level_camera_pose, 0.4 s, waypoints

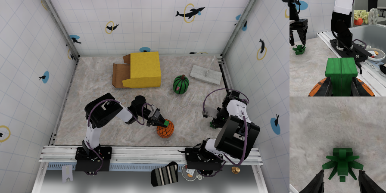R 386 896 332, -1 100 -1, 44 1 90, 43. L 85 828 303, 87 7 -50, -50 0 -87, 18. Camera 946, -3 87 50, 100 3 0
R597724333499600499544501590043 L521707326587507450450500413018

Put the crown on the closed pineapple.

R597727333499600500544501590044 L522708328588508453453499412000
